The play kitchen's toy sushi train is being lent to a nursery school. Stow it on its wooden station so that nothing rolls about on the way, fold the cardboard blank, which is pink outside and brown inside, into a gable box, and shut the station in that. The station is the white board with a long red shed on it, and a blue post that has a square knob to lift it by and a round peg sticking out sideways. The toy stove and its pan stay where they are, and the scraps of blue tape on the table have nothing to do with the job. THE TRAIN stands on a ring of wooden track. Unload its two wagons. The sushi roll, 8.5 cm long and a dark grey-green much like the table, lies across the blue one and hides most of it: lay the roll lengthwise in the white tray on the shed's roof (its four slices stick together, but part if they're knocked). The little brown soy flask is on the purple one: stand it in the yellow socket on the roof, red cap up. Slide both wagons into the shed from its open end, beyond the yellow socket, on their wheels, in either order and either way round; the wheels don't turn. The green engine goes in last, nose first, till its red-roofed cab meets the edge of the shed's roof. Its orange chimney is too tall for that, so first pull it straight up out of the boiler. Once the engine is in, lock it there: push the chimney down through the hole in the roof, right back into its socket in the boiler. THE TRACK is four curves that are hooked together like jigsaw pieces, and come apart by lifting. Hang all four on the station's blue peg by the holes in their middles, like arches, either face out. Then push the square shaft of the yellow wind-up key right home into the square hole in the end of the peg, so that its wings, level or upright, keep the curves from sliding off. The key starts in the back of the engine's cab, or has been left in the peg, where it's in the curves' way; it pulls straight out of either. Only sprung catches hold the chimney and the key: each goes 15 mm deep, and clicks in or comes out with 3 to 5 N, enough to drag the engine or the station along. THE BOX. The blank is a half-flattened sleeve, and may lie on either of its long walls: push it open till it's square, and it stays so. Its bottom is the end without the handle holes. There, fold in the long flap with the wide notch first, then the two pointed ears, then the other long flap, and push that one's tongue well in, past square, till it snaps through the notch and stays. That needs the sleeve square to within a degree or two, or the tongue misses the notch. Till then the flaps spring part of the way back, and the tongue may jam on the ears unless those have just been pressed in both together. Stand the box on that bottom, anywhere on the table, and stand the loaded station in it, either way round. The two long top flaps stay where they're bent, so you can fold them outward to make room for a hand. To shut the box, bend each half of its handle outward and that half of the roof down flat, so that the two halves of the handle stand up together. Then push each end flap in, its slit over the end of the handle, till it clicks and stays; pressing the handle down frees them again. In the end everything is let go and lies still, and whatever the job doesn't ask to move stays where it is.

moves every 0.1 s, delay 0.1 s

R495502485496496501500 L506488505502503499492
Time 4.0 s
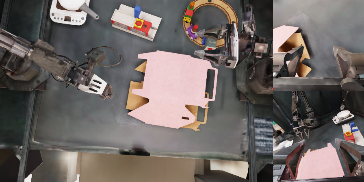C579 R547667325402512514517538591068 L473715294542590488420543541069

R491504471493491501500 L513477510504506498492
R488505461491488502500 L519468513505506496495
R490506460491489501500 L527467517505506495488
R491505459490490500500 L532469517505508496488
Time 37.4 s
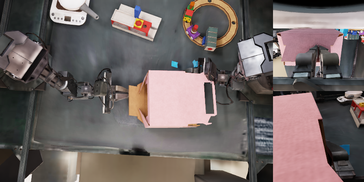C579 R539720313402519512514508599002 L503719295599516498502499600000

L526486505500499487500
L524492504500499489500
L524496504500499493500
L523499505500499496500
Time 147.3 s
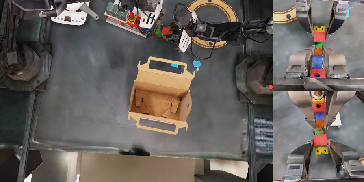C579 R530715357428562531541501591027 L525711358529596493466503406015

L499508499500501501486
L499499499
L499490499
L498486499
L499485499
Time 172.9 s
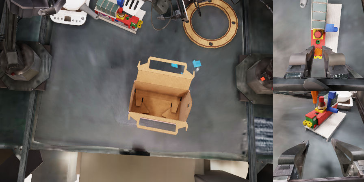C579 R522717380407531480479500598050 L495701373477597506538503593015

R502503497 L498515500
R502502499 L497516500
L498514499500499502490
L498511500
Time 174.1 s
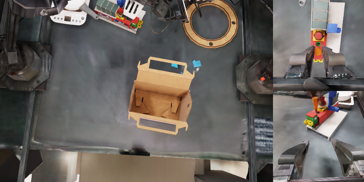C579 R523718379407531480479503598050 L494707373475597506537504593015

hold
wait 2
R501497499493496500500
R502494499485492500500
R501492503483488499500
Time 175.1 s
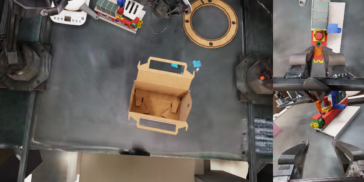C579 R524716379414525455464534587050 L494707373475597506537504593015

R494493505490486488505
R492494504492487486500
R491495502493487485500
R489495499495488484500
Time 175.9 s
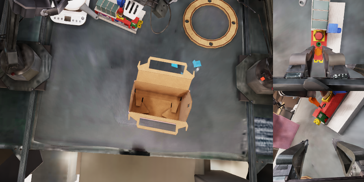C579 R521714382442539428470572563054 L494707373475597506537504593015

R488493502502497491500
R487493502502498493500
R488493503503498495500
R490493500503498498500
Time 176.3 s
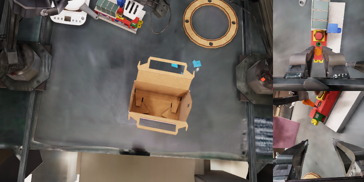C579 R519714384450545426481577560054 L494707373475597506537504593015

R491493498503498501500
R492493499503499502500
R493494499503499503500
R493493499503499503500
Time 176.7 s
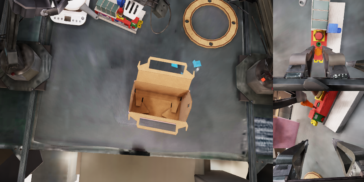C579 R518714384452547426483578560054 L494707373475597506537504593015

R493493499503499503500
R494494499503499503500
R495494499502499502500
R497494500
R499495501
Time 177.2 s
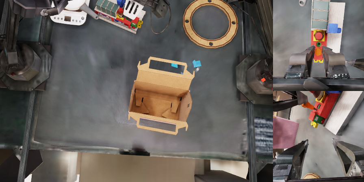C579 R517714383452548426481576562054 L494707373475597506537504593015

R500496500
R500497500
R500498500
R500498500
R500498501
R500498501
hold
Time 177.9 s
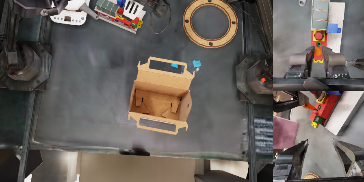C579 R517713383452548426480576562054 L494707373475597506537504593015

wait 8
L497498503
L493494507500499498490
L492496506
L492495506
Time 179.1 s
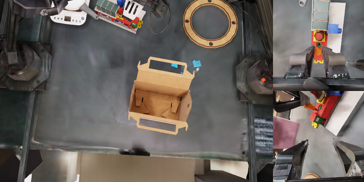C579 R517713383452548427480576562054 L493707373474597505537505593015

L494495505
L496494503
L498497502500500500490
L499498501
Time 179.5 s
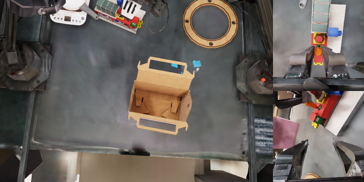C579 R516713383452548427480576562054 L492708373475597505537505593015

L499500500500501500490
hold
L498499501
L498499501
L498500501
L499499502
L499499502
L499499502
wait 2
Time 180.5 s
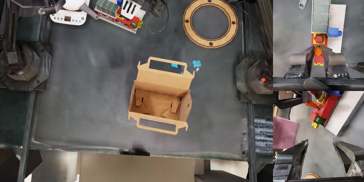C579 R516713383452548427480576562054 L492708373475597505537505593015

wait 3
L500498500
L500498500
L499500502
L498501505
L498502504
L498501503500498500490
L500502500
L501503498500500500490
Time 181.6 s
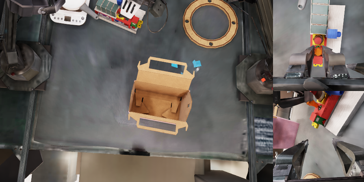C579 R516713383452548427480576562054 L491708374475597505537505593015

L501504498
L501504498
L500504499
L500505499
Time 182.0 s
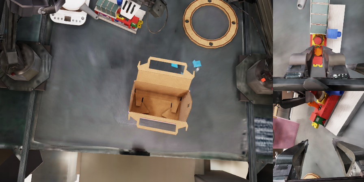C579 R516713383452548427480576562054 L491709374475597506538504593015

L500504499
L500503499
L500503499
L500503499
L500503499
L500503499
L500502499
L500502499
L500502499
L500502499
L500502500
hold
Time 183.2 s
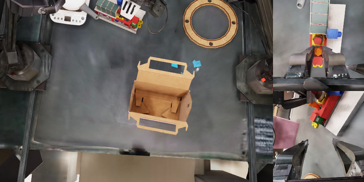C579 R516713383452548427480576562054 L491710374475597506537504593015

hold
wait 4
L501503500
L501506500
L502507500
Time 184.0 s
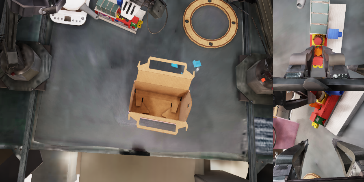C579 R516713383452548427480576562054 L491711374475597505537505593015

L501508499
L501509500
L500511499
L500506500
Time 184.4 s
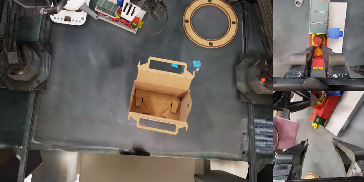C579 R516713383452548427480576562054 L492713374475597506538505593015

L500504500
L500504500
L499504499
L499504499
L500504500
L500504500
L499505499
L500504500
L499505499
L500504499
L500504500
L499504500
L500504499
L500504500
L500505500
L500504500500500500514
L500505500500500500514
L500487499500500500511
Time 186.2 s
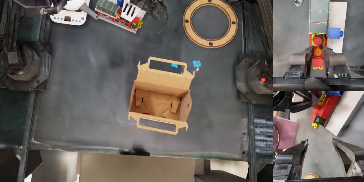C579 R516713383452548427480576562054 L492713374475597506538504593022

L500467499
L503457500500500498500
L506454502501501495500
L502459510501501490500
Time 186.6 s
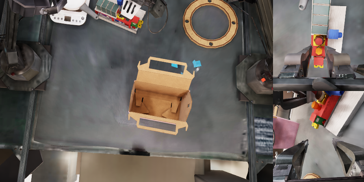C579 R516713383452548427480576562054 L491707374473596505537506593027

L497465517500501486500
L493473523500501484505
L489482524500500485505
L490487519500501487500
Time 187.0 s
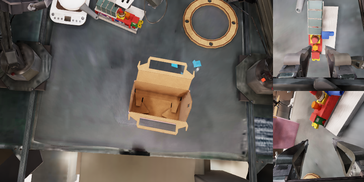C579 R516713383452548427480576562054 L491699378486599504540502592031

L493489513500501490500
L495494508500501493500
L496498505500500495500
L496498504500500495500
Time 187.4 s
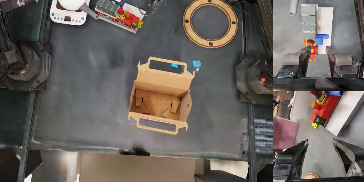C579 R516713383452548427480576562054 L489699382495600502541500591032

L495499504500500496500
L495499505500501496500
L495498505501501497500
L497495504501500497500
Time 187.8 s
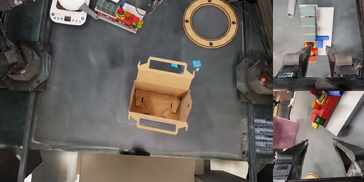C579 R516713383452548427480576562054 L488701383498600501542500591032

L498494503
L498492503
L499492503
L499492503
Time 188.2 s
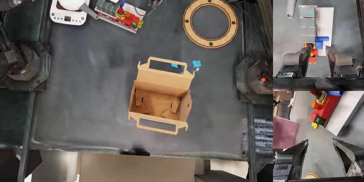C579 R516713383452548427480576562054 L487702383499600502542499591032

L499494502
L499496501
hold
hold
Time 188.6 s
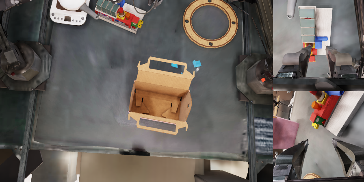C579 R516713383452548427480576562054 L487700383500600502542498591032

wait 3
R513503507506502495500 L501508501
R526508514511505490500 L502518502
R524506512509505491500 L501517502
R531506513511505491500 L500519501
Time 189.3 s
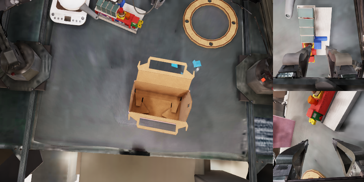C579 R520714385453556432487572568054 L487701384502600503542497591032

R538507512513504489500 L499522500499500503500
R529504509510503492500 L499518500
R531505509510503491500 L499515499
R537507509512503489500 L499513498
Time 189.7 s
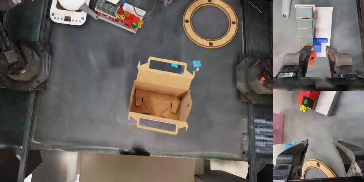C579 R530715388457569442497563578054 L487705384501600503542497591032

R529505507509503492500 L499511499
R533506509510502491500 L498510499
R538507510512501490500 L498509499
R531506508509501492500 L498509499
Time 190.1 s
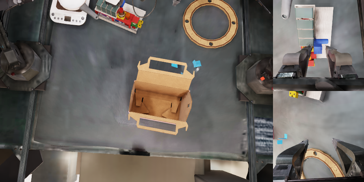C579 R540716391464581453505552585054 L487706384501600503542497591032

R533506509510501492500 L499505500
R539509509513501490500 L501502500499500501500
R531507508510501492500 L500500500
R533507509510500491500 L501500501500500500468
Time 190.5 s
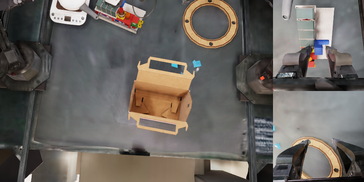C579 R550716394472590466510538592054 L487707384500600502542498591032

R540508509512499490500 L501500501500500500468
R533507508510499492500 L501500501500500500482
R535507509510498491500 L502492501500501500484
R539509509512497490500 L503485501500502499484
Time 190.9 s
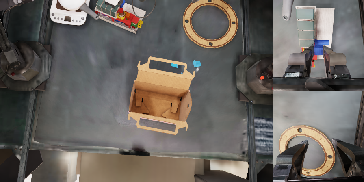C579 R560717397481596478511524597054 L486707384500600502542498591017

R533508507510498492500 L504486502501502499484
R535509508510498492500 L509484498501507498490
R540510509512496490500 L512481495502512498490
R534509507509497492500 L512484494501511498490
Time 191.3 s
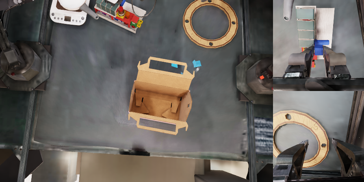C579 R571717399491599492509509599054 L487704384499600502547499588017

R529515504507498493500 L514489491501514499490
R527523502506498494500 L516495490501519500490
R520520498502499495500 L517496488501522500490
R513513495499500497500 L516496488501522500490
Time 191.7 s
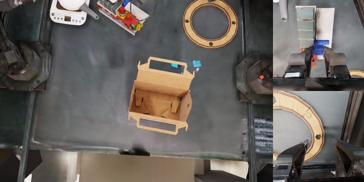C579 R579721401498600502505498600054 L490702381500600502563499577017

R508509494497501498500 L516495488501522500490
R507508495498501498500 L516495489501522500490
R506507496 L517494488501522500490
R506507496 L517494489500522499490
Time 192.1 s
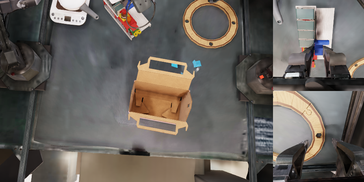C579 R580721401499600502505498600054 L494701378500600503582499557017

R507507497 L517494488500522499490
R506508497 L516494489500522500490
R505507497 L516494488501522500490
R504506499 L516494487501522500490
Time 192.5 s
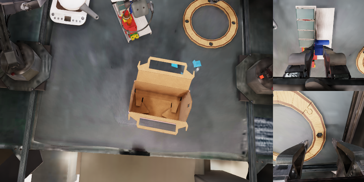C579 R581722400499600502505498600054 L499699374500600502594499533017

R503504499 L516495487501522500490
R502504499 L515495488501521500490
R501503498 L511495492501514499490
R500502499 L510496492500512499490
